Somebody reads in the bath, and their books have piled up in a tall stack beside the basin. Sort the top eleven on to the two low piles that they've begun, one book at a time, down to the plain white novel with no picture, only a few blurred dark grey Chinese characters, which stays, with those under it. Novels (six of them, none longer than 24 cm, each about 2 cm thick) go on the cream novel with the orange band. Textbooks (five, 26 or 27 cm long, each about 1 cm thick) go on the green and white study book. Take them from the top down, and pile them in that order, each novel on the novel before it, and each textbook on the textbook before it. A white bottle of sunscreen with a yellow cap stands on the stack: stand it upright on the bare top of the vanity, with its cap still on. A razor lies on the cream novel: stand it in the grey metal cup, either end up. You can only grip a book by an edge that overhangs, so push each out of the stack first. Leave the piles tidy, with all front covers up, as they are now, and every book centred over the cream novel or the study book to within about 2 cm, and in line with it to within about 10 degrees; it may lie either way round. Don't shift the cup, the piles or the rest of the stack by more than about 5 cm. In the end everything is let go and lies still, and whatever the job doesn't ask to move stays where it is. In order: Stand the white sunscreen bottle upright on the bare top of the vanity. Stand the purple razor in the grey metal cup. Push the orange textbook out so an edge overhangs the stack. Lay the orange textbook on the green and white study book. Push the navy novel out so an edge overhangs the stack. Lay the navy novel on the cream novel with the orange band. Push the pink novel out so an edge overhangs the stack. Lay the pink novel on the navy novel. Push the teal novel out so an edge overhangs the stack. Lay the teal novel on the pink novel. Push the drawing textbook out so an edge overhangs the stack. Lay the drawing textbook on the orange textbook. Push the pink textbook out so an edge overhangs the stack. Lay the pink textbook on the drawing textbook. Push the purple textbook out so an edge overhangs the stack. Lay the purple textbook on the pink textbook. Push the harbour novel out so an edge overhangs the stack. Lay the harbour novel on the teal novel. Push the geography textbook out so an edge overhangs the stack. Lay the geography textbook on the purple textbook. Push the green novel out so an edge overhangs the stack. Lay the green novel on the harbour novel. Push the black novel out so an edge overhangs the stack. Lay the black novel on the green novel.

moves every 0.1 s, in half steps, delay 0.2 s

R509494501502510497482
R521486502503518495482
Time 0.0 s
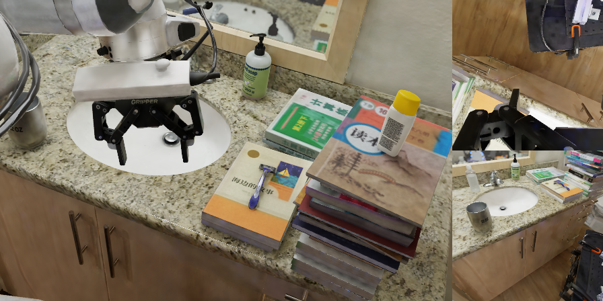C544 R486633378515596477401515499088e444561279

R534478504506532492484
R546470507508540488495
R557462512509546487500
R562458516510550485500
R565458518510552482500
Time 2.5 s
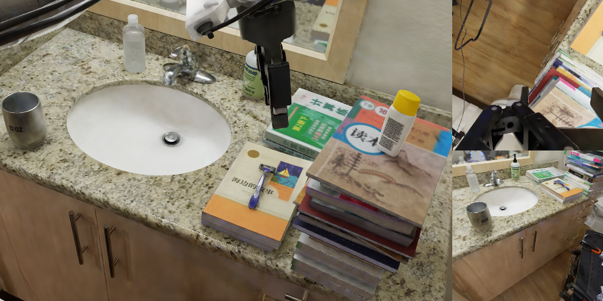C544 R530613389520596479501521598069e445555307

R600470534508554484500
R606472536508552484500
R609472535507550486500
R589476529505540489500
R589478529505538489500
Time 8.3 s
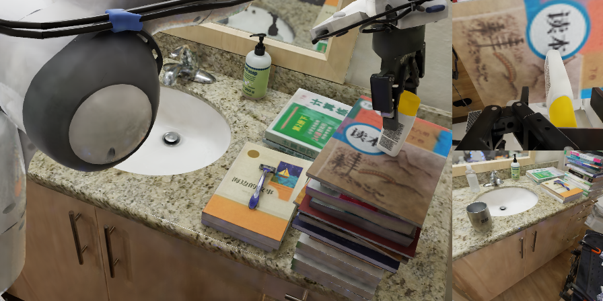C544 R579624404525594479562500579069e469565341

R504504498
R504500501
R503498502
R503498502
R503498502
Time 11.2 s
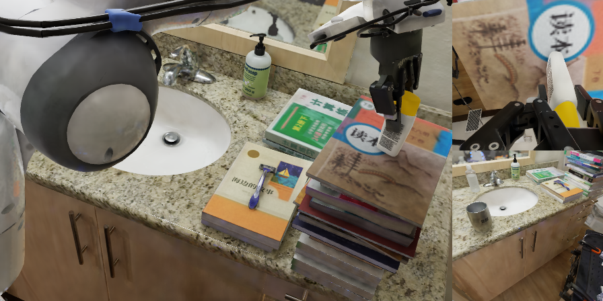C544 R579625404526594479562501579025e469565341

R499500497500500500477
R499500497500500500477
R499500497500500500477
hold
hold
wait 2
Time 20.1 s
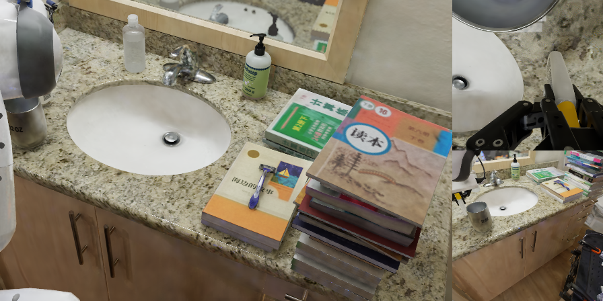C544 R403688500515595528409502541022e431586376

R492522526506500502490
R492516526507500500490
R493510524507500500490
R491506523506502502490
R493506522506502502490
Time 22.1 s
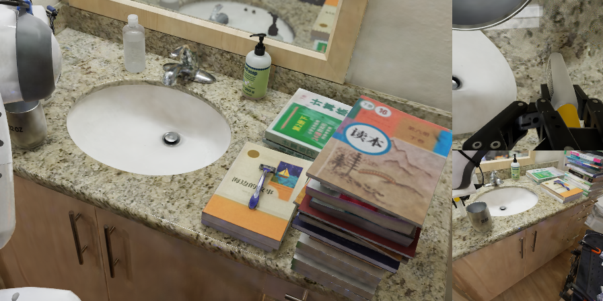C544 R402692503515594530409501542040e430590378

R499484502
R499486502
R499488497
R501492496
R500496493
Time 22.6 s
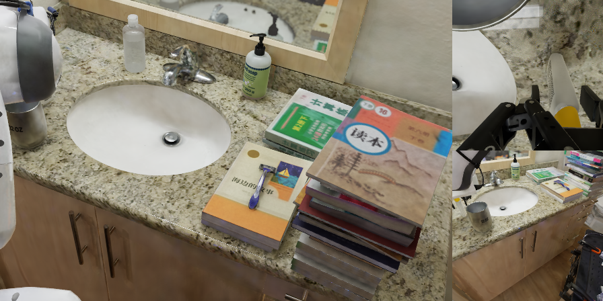C544 R402692504515594531409501542049e430590378

R500496493
R500498493
R500488493
R501478491
R501442491
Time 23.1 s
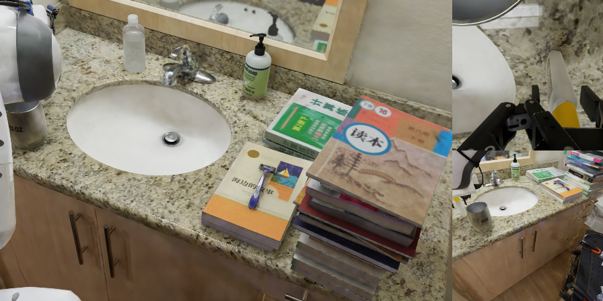C544 R402690504515594531409500542049e430589377

R500410493
R512390482499508504500
R525382474502516508500
R546422457504528515500
R567464441505540518500
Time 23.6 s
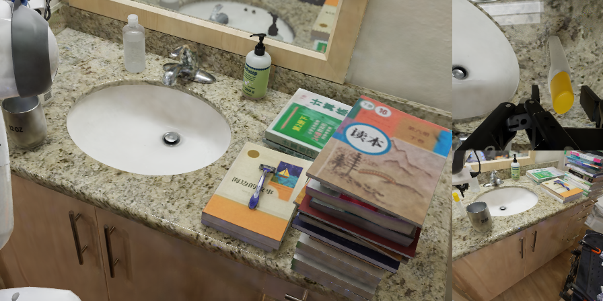C544 R403675504516593532411500545049e431584374

R580504429506548519500
R584520426510552521500
R579524426513552523500
R578520425513552523500
R576516424515552525500
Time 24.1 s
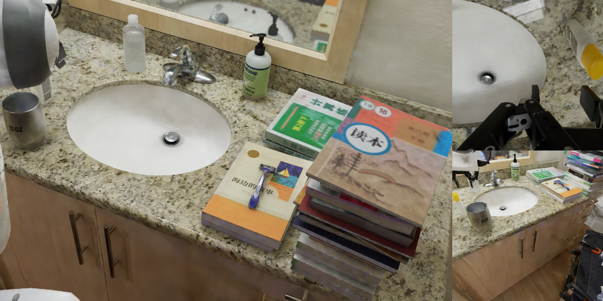C544 R416671496517593532427490568049e434574365

R576512424515552525500
R577512426515552525500
R577512426514552526500
R577512429514552526500
R578514432515552527500
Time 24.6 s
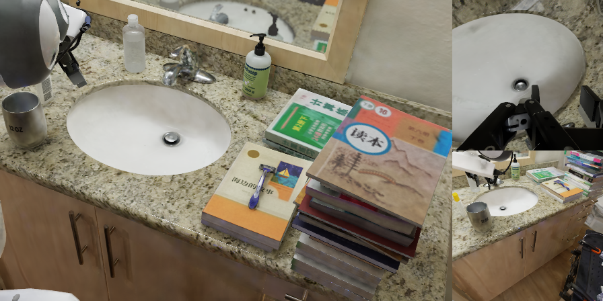C544 R433674484517592534458475587049e438567356

R551510450513538521500
R551510453513538521500
R554512452513540521500
R542510463510532517500
R551510460512534518500
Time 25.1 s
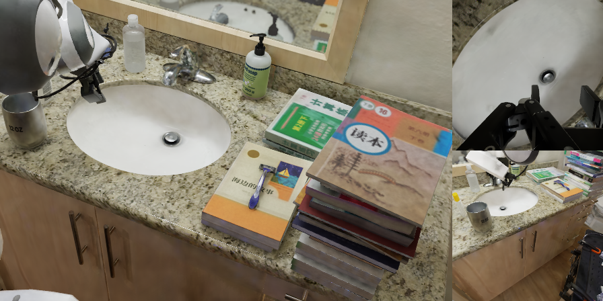C544 R444676477516592536483467593049e441564350

R560512458513538521500
R547508467512532518500
R556510463512534518500
R560512461514538519500
R546510468512532518500
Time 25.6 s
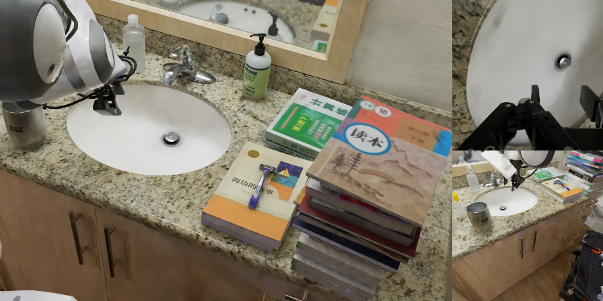C544 R456678471516592537506462592049e443562347

R555512465514534519500
R561512464514538522500
R549510470512532518500
R559510467512534518500
R562512465514540519500
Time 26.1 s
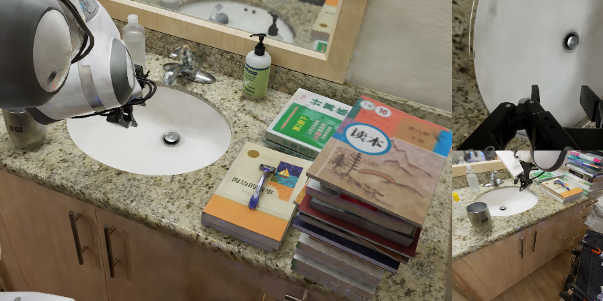C544 R467681465516591538530458586049e445561344

R551508472513532516500
R559508467515536517500
R564508463515540520500
R549504470513532516500
R557504466513534516500
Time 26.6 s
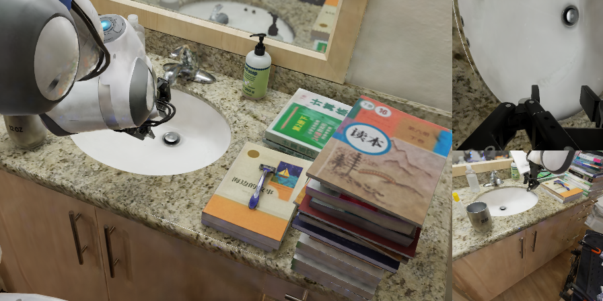C544 R479683460516590540552458574049e448561343

R562502462515540520500
R547500469513532516500
R554498464513534516500
R557496459515536517500
R565492450517544521500
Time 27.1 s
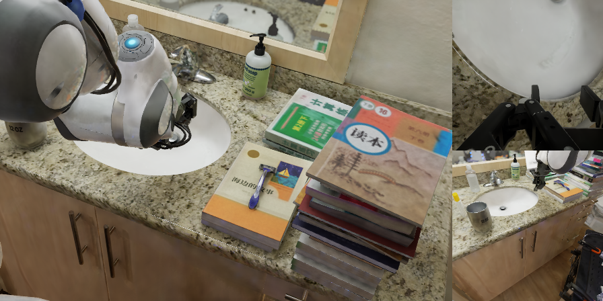C544 R490685454516590541571460559049e450560342

R573490443517546521500
R573484438517548521500
R571480435517548521500
R568474432517546521500
R564470430517546521500
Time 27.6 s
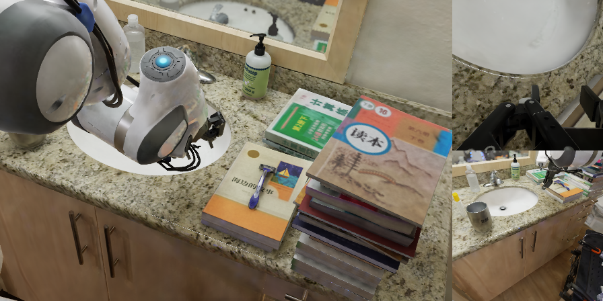C544 R503684444516589544590469530049e452559338

R561466425517546521500
R557462423516546523500
R552460419515546525500
R547460423513544523500
R534468439511534520500
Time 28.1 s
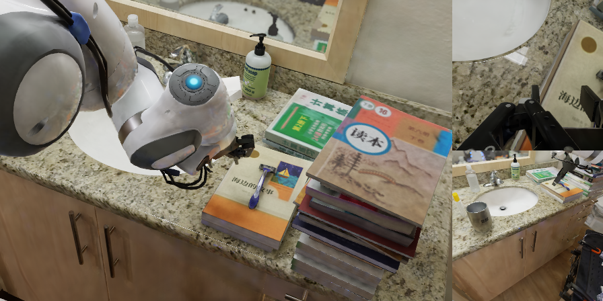C544 R516679432517586547598481499049e452557331

R527472446509532518500
R523478452509528516500
R522480457509526516500
R521482461508524513500
R517484468507520512500
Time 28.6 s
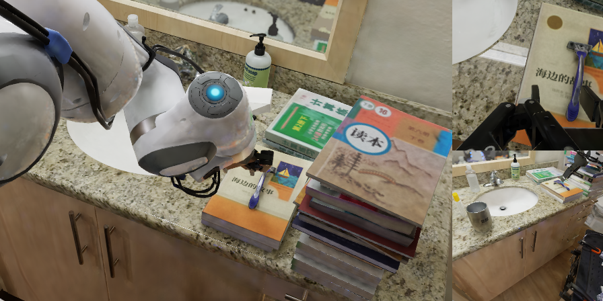C544 R523674423518585549597492478049e451556323

R515486471506516509500
R512488475504514508500
R514490476504514508500
R513490477504514508500
R514490476504514508500
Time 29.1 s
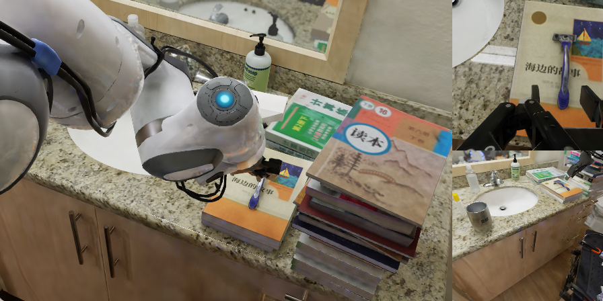C544 R525672419518585549596496471049e450555320

R512490479504512508500
R508492484504508505500
R505494486502506504500
R502494489
R501496491
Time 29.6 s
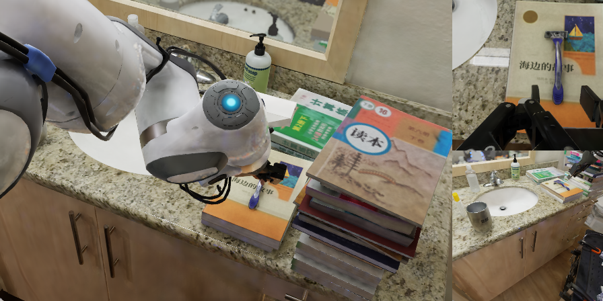C544 R527672417518585550594499467049e449555318

R503496492
R503496492
R502496494
hold
hold
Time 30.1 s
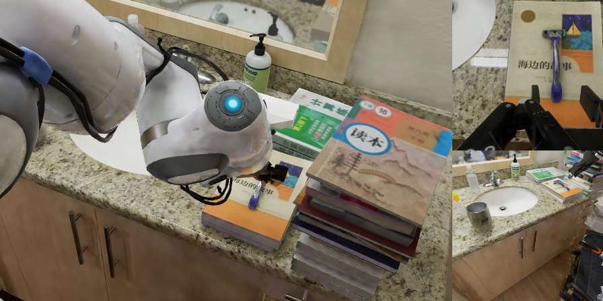C544 R528671416518585550594500465049e449555318

hold
R498502503
hold
hold
hold
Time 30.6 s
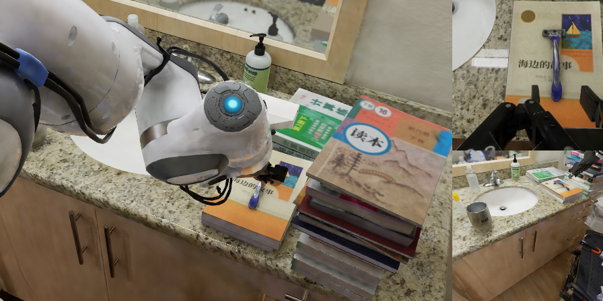C544 R527671416518585550594501465049e449555318

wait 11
R507528507
R512550515
R513548516
R519552522
R522550525
R525546524
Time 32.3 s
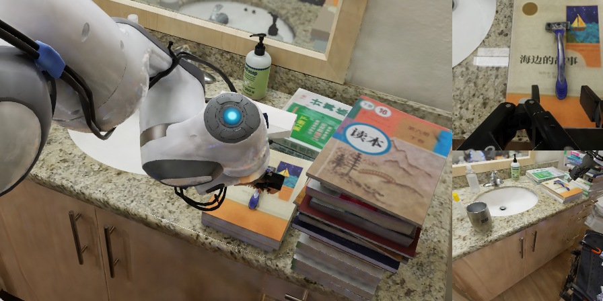C544 R526678416517585550593502464049e451556322

R524540521501496496500
R524530519499496494500
R522524517500498493500
R518518517
R514516515
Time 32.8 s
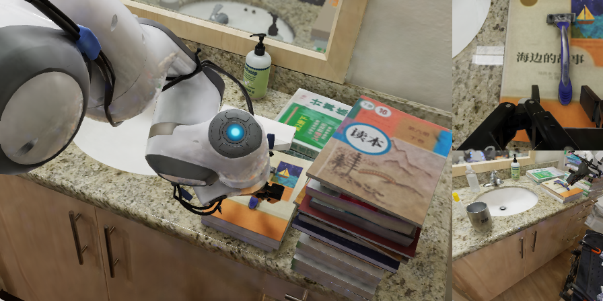C544 R528685418516585550594502465049e455558331

R513516513
R513516513
R513514513
R511508512
R511502512
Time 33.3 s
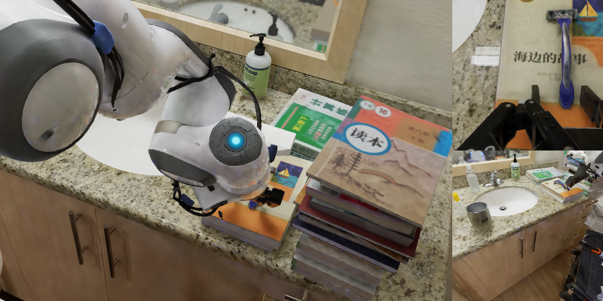C544 R529689419517585550594502465049e456559335

R509498511
R508496510
R508496510
R507498507
R507500504
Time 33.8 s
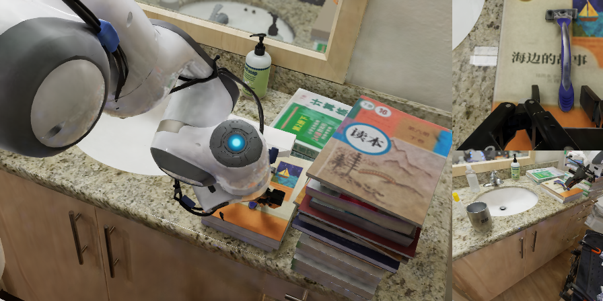C544 R529690420517585550594501465049e457559336

R504500501
R504500498
hold
hold
hold
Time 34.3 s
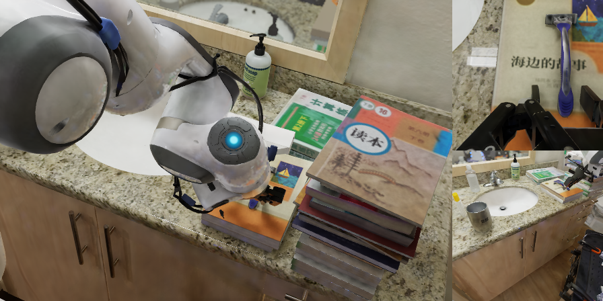C544 R530690420519585550594500466049e457560337

hold
hold
hold
R497498501501500503460
R497498501501500503460
R497498501501500503460
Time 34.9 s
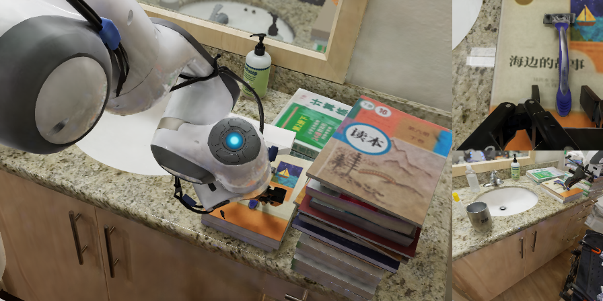C544 R530690420519585550594500465047e457560337

R497498501501500503464
R497498501501500503474
R497500501501500503484
R494500501501498503484
R496500499502498501484
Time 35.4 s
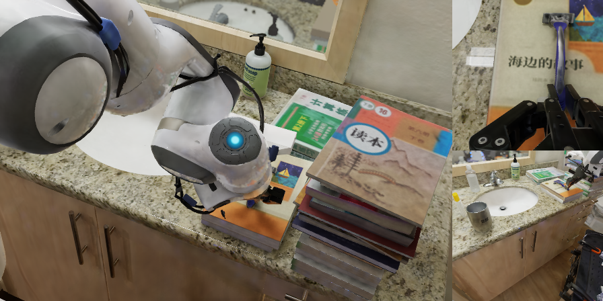C544 R530689420519585550594500465016e457560337

R496500499
hold
hold
hold
R496472502499498497490
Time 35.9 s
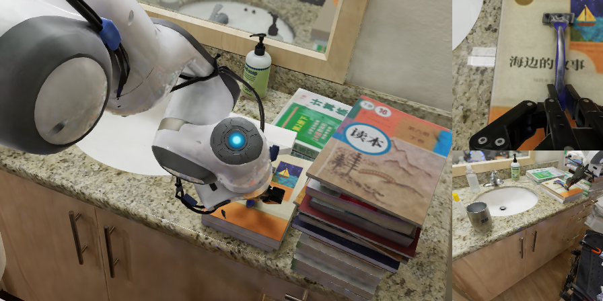C544 R530690420518585550594501466016e457560337

R494446505498494496490
R484430520496482488490
R470424530495474482490
R457440538492466476490
R454458543492462473490
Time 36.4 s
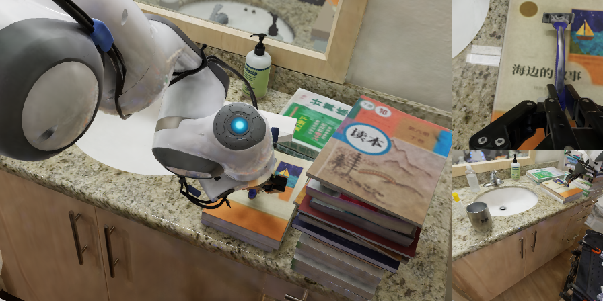C544 R530682424518585550596495474016e456558334

R455474545489460471490
R460482548488460468490
R465484551489460466490
R466484554492460466490
R466484557492460466490
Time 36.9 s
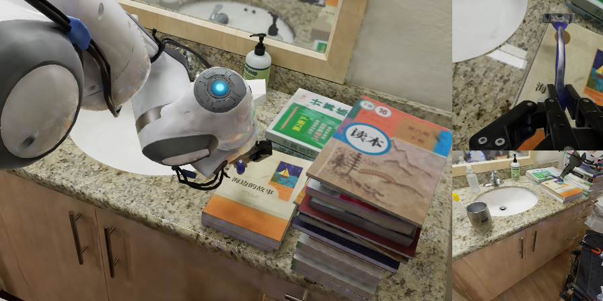C544 R521676433517585549598479502016e453557330

R467484560492458466490
R466486561492458466490
R466486564492458466490
R464486567494458467490
R463486569493458468490
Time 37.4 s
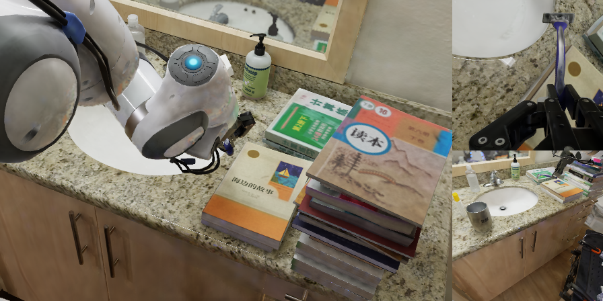C544 R513673442519585549587462532016e452557331

R463486569493458468490
R462484571493458468490
R457484570494458469490
R451484568494458469490
R445482564491458470490
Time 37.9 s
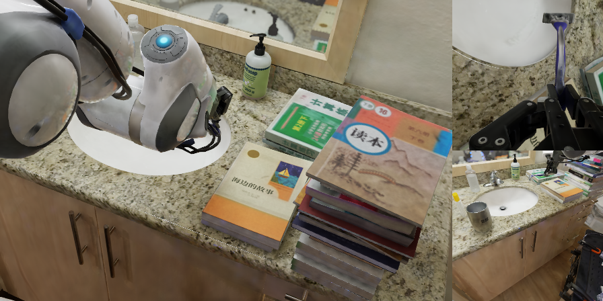C544 R505669450522584549565450557016e451557332

R440480561491458470490
R431478555491456470490
R424476552491456470490
R414474541490460472490
R409470530489462473490
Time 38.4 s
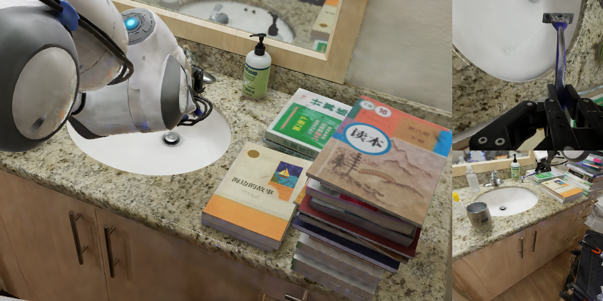C544 R493666458524583551536444575016e450557332

R418470521493470478490
R413468514495472479490
R411466507495472479490
R403466504493472478490
R396466504493470478490
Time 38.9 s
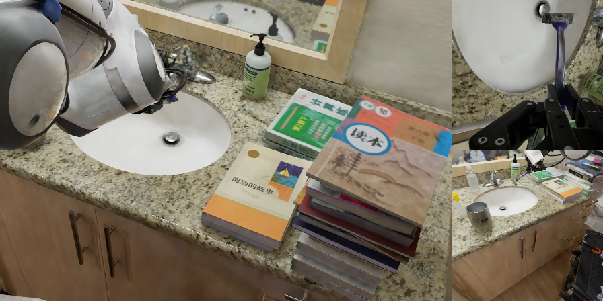C544 R479662461525582551511445583016e448557330

R393466505491468477490
R402470506492470480490
R404472510491468477490
R404472512491464474490
R418476517491468477490
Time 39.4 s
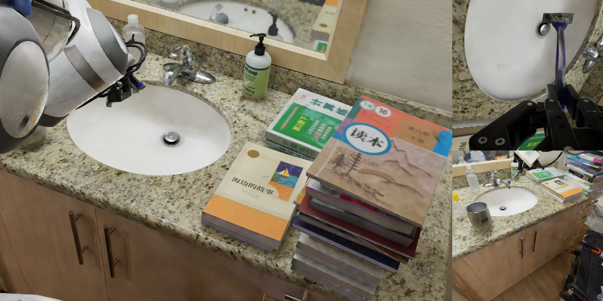C544 R461657461526582550490450586016e445556325

R415474522492466476490
R413472525491464474490
R425476524491468477490
R419476527492466476490
R413476533491462474490
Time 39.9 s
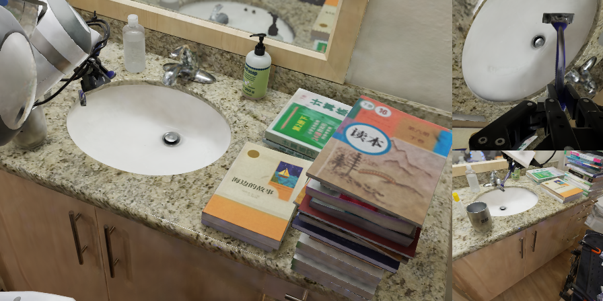C544 R447653463527582550467459585016e443555324

R427482530491468477490
R420484535491466474490
R414486541489464473490
R428492538490470479490
R419490544491466477490
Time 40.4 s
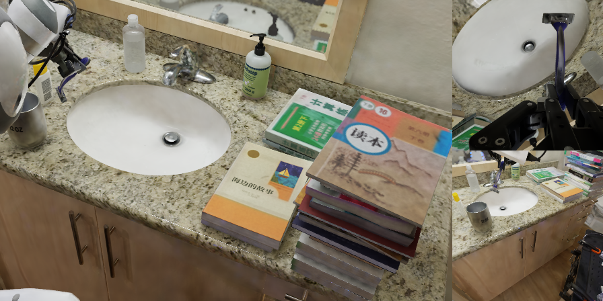C544 R435649464529581551446469579016e441555325

R413488547489462473490
R429492541492470480490
R419490544491468477490
R413490547488464475490
R426492542490470479490
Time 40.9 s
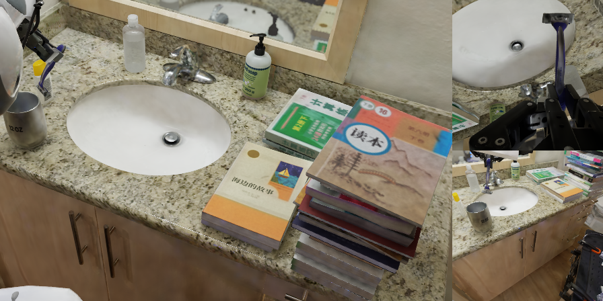C544 R423646468530580552430482569016e439556329

R415500544491466477490
R408508544488464475490
R421540538490468479490
R437570532494478484490
R459568528497486491490
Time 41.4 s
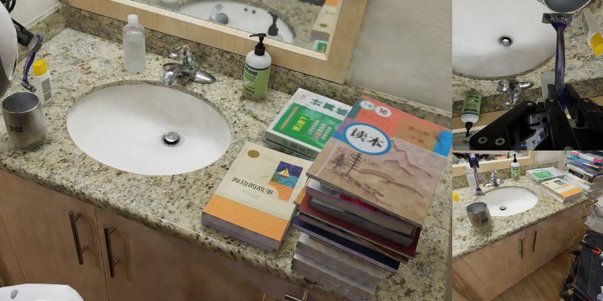C544 R411645472531580552417497555016e436558334

R471580521499490494490
R470580519503494499490
R469564517506494502490
R468568512505494503490
R467566506504494505490
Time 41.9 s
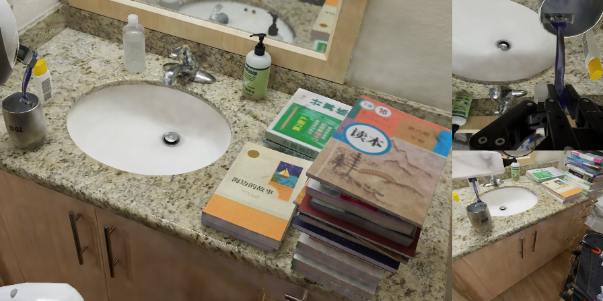C544 R409658473534579551415503552016e433560341

R469564503504494505490
R470558501504494505490
R470550501504494505490
R473544501504494505490
R473538501504494505490
